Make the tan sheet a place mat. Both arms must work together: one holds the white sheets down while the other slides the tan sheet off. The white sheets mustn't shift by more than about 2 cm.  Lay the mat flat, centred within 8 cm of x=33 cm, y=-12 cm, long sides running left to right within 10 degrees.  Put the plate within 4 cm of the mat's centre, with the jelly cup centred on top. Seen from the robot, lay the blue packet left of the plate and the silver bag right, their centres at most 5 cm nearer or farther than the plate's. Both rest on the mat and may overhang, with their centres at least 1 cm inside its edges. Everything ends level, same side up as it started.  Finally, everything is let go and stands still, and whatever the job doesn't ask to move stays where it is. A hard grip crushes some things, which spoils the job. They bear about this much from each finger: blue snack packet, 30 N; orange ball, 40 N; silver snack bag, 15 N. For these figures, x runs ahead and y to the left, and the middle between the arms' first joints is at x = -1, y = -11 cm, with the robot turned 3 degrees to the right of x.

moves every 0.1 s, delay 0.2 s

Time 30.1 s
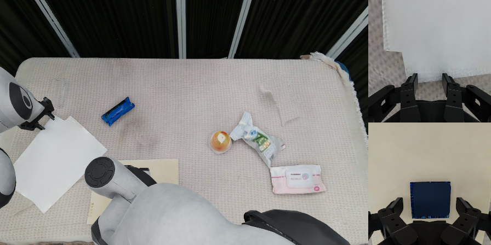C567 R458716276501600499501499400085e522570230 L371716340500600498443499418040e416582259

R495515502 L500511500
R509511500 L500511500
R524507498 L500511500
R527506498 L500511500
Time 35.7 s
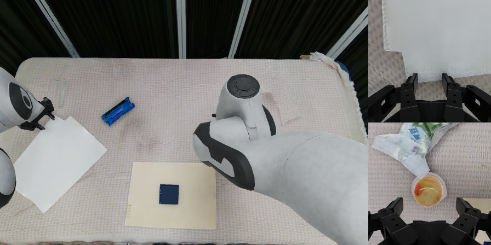C567 R537697321502600501500501400085e552561231 L371716340500600498443499418040e416582259

R498501503 L500511500
R499501502 L500511500
L500511500
L500511500
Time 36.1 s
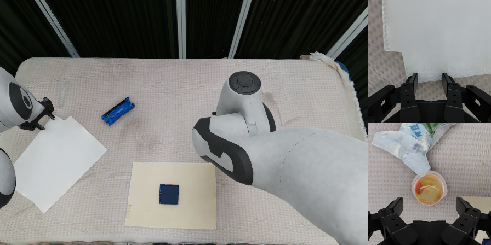C567 R536697321501600500501500400085e552561232 L371716340500600498443499418040e416582259

L500511500
L500511500
L500511500
R500510500 L500499500
R500520500 L501487500
R500531500 L502474500
R500539502 L503461500
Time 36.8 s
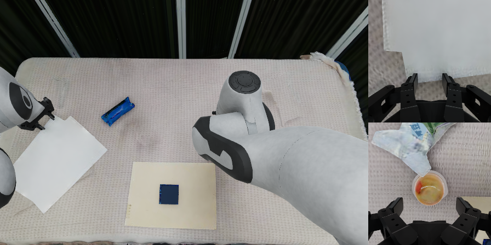C567 R536698321500600499501499400085e552562233 L371716340500600498443499418040e416581259

R500538503 L514456500499498500500
R499534504 L524457501499496500500
R499525505 L535468501498489500500
R499517506 L541479501498483501500
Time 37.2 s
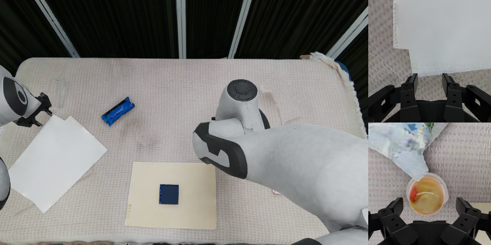C567 R536708320500600498501498400085e551565238 L372708341500600500444500417040e417578256

R499508506 L543488501498478501522
R499503506503499500500 L541493502498476502522
R498500505503499500484 L539494502498475502521
R498500504503499499484 L538492504499475501509
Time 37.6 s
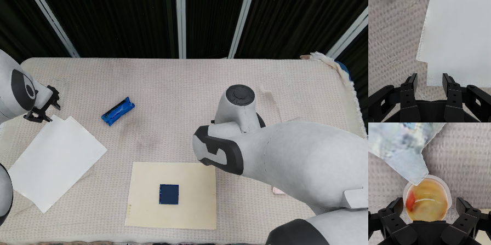C567 R537714321500600497500497400085e551569242 L385703343501600500460500408047e422574253

R499500503502499499485 L538491505500474501500
R499500503 L538490505500474501500
R499500502 L539490506500474500500
L540490506501474500500
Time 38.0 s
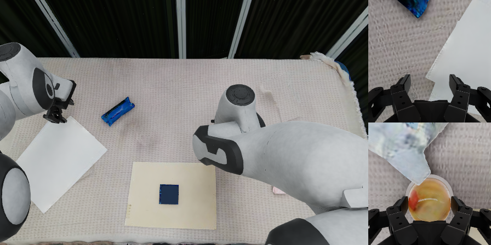C567 R536713321500600498501498400069e551569242 L397703345500600498486498401062e428573254

R500505501 L541491506501473499500
R500509500 L541491506501473499500
R501513500 L541491506501473499500
R501516500 L541491507501473499500
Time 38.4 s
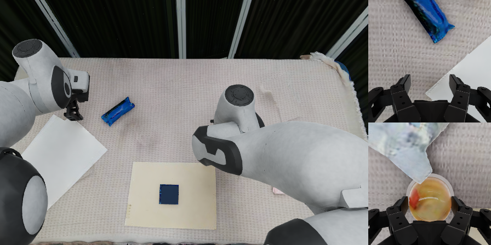C567 R536713322500600499502499400069e551569242 L410702347499600499513499401062e434573253

R501512500 L542491507500473499500
R501510500 L542491508500473499500
R501498500 L541491508500474499500
R501486500 L539491509500475499500
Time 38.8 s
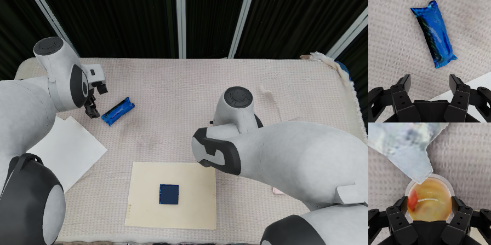C567 R536715322500600500502500400069e550570243 L422701349499600499539500408062e440572253

R501471500 L533492509500479499500
R502457499 L527492510500482499500
R499446494 L519493509500487499500
R495439488 L512493509499491499500
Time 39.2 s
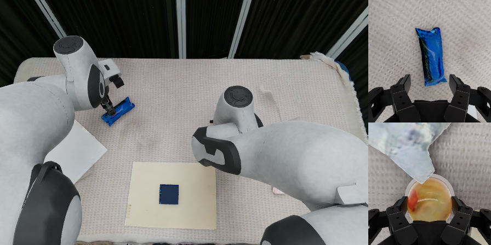C567 R536714323500600500502500400069e550569242 L434700349499600500560501420062e445572252

R485447476 L508494509499494499500
R475460464499500500500 L506495509499495499500
R470472455 L506496509499496499500
R467482449 L506496508499497499500
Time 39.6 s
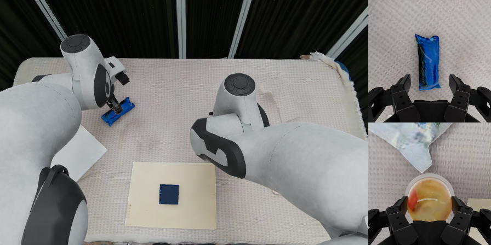C567 R534701323501600501503501400069e550564235 L437700350499600500567501426062e447572251

R468487448499501500500 L505497508
R469488450 L505497508
R470488452 L504497508
R471488454501502500500 L504497508
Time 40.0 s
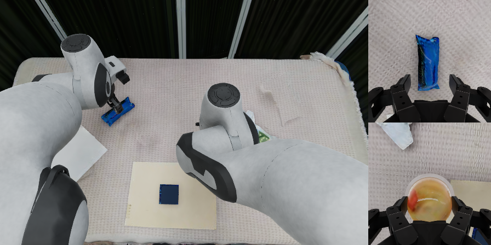C567 R523699313500600499506499400069e548560229 L438699350499600500569501427062e447572251

R471487455501501500500 L503498508
R472487455 L502500507
R472488455 L500503505
R472488455501501500500 L499504502
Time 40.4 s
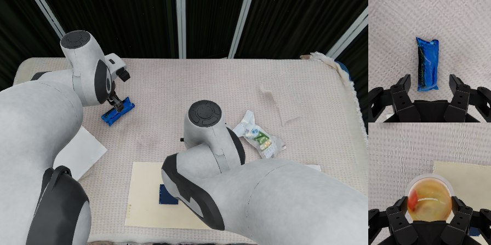C567 R513699302500600499507499400069e546557223 L439698351500600500569500428062e448573251

R473488455 L498503500
R473488456
R473489456501502500500
R473489456 L500498500
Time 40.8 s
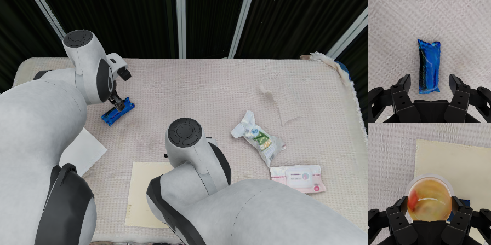C567 R502698291500600499509499400069e544556219 L439699352499600499570500428062e449574252

R477496460501502500500 L500498500
R482500465 L501498499
R488503471 L500498499
R495507480501503499500 L500498499
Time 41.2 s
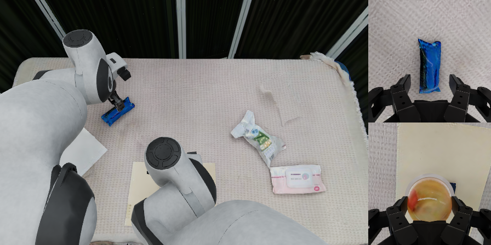C567 R492699280500600499511499401069e542555215 L439699352499600499570500428062e449574252

R499510486501503499500 L500498499
R502512491 L500498499
R502513493 L500498499
R502513494 L500498499
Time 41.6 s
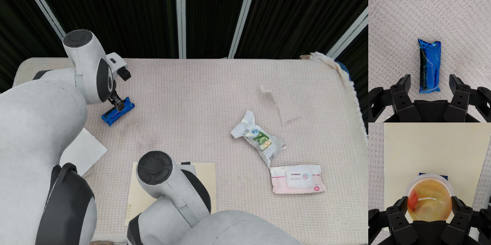C567 R489701275500600499510499401069e541555215 L439699352499600499569500428062e449574252

R502510495 L500498499
R502509496 L500498499
R502508497 L500499499
R503509497 L500499498
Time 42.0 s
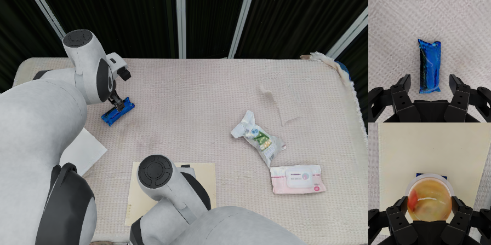C567 R489704274500600499510499401069e539556217 L439699352499600499569500428062e449574252

R503507498
R503505498
R503503498 L500500498
R502501498 L500500498
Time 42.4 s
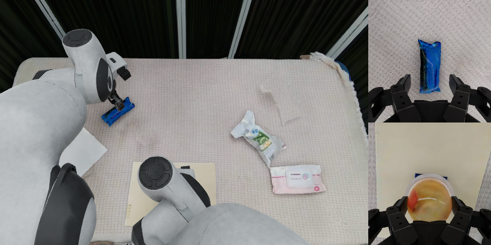C567 R489706274500600499510499401069e539557219 L439699353500600500569500428062e449574252

R502500499 L501500498
R502500499 L501501498
R502500499 L501501498
R502500499 L501500498
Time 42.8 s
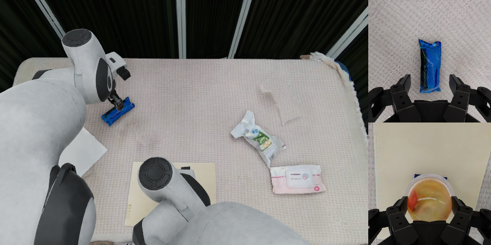C567 R489707274500600499509499400069e539557220 L438698353500600500569500428062e449574252

R502500498
R501500498
hold
hold
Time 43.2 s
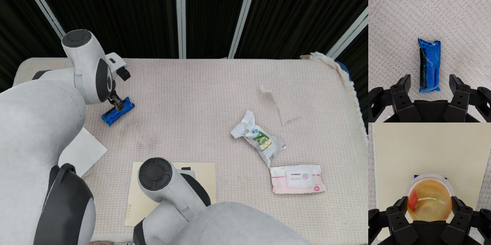C567 R489707274500600499508499400069e539557220 L438699352500600499569500428062e449574252

hold
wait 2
R498504502 L499512502
R497510504 L498524505501498500500
R496513504 L498536505
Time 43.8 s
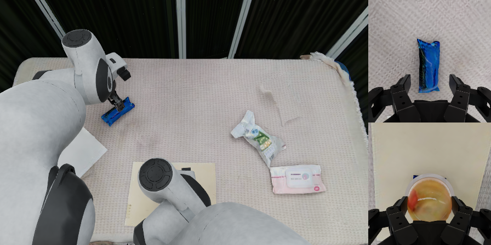C567 R489707274500600499508499400069e539557220 L439698352500600499569500428062e448574252

R496516504 L497546508
R496516504 L496549509
R496515504 L497547510
R495511505 L497537511
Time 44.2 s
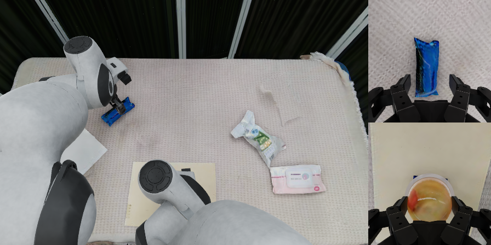C567 R489709274501600500508500400069e538558221 L439705351502600499570498429062e448576254

R495508506 L498527512
R495505506500500500516 L498517514
R496503505500500500516 L499511515
R497503503500500500515 L499509515
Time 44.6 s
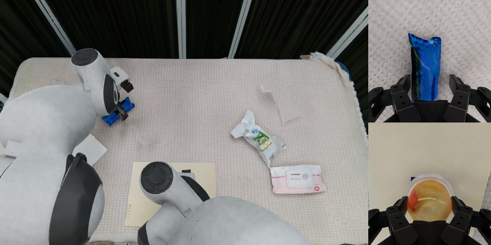C567 R489712273501600500508500400070e537559223 L438714349501600498571498429062e449580258

R499503501 L499509515
R499491501 L499509515502500501480
R499479501 L499509513501500501480
R501464502 L499508509501501501481
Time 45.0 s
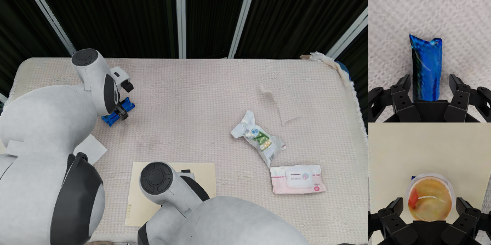C567 R489712273500600500508500400085e537559223 L439715350501600499571499429061e449581258

R502452501 L499505505
R510448505499499500465 L499505502
R519450508498498500465 L499504500
R528463511498490500466 L499491500
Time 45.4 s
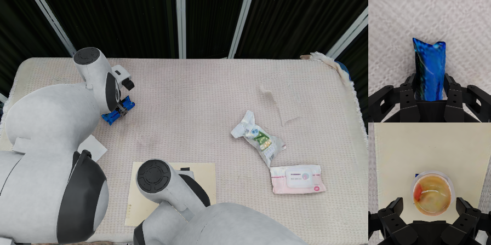C567 R488705275501600501507501400085e539556218 L439716353500600500570500429042e449583260

R533476512497482500481 L499479500
R534487512497476501500 L499465499
R535494511497473501500 L498452497
R534496512497472500500 L499442491
